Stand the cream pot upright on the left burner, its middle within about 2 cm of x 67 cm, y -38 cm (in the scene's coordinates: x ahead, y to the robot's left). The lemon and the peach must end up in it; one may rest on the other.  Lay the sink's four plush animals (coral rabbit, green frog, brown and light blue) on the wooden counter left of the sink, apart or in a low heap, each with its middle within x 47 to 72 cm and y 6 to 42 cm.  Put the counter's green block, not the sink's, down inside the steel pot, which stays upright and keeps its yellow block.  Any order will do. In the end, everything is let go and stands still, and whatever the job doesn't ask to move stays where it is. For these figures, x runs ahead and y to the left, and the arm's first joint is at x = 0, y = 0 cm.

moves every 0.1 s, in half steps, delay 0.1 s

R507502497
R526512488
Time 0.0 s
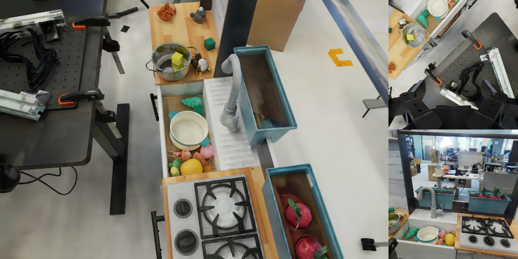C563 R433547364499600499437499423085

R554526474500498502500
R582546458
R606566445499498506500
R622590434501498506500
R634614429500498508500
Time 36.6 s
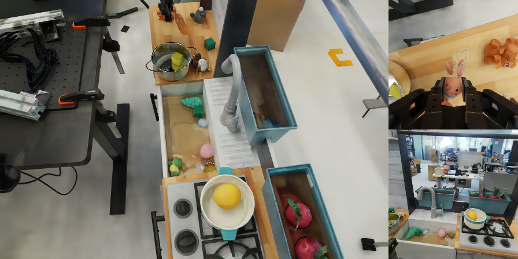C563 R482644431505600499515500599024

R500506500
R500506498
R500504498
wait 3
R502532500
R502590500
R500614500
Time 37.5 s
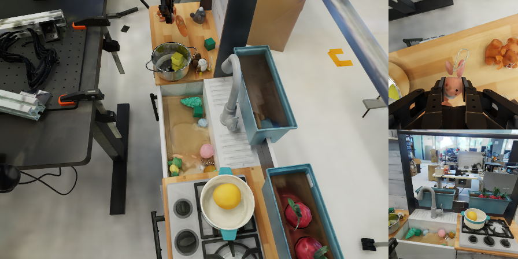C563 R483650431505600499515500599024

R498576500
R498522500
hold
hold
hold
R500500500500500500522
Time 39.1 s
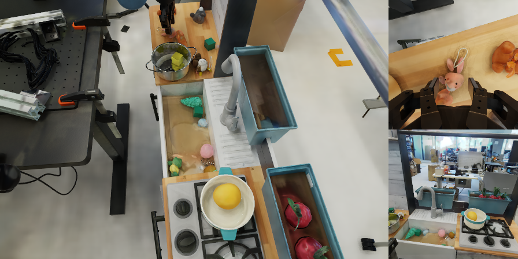C563 R482654431505600499515500599046

R500486500
R500494500
R500496500
hold
hold
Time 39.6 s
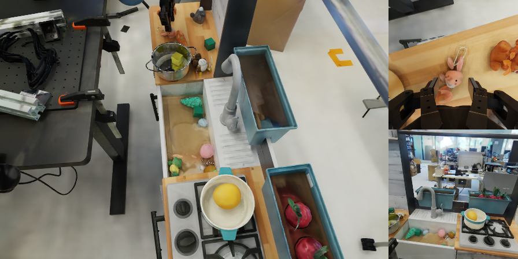C563 R482652431505600499515500599046

hold
R504498499500498500500
R519498496500490500500
R539496491500480500500
R559494483500470500500
R571494476500464500500
R581494470500458500500
R586496465500454500500
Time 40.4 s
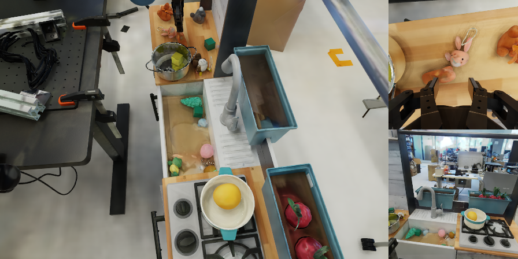C563 R495650427506600500492500600046

R587494463500452500500
R583494460500454500500
R575494462500458500500
R564498466500464500500
R548500472500472500500
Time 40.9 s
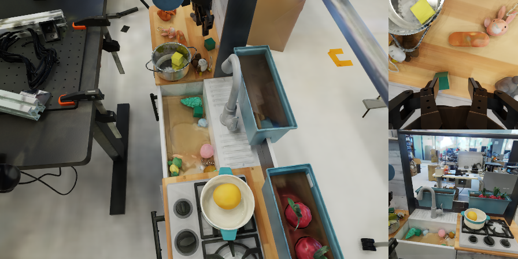C563 R513647419506600502458500591046

R529504482500482502500
R512506491501492502500
R502508499
R498510500
R498510500
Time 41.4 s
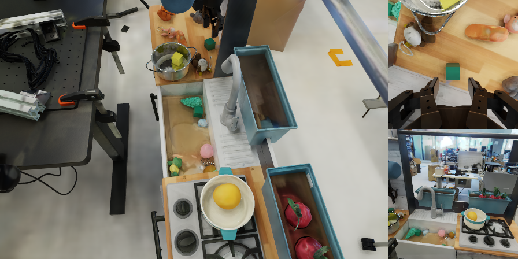C563 R517646417506600503451500587046

R498510500
R500506500
hold
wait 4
R500512500
R502524500
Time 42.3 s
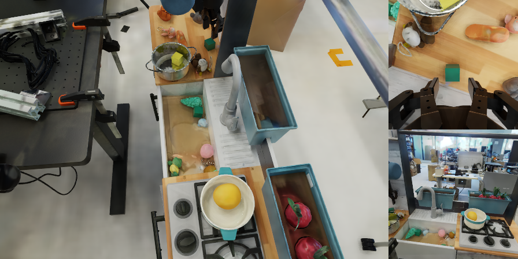C563 R517647417505600503451499587046

R502520500
R503520503499498498500
R503524503
R501522502
R501520502
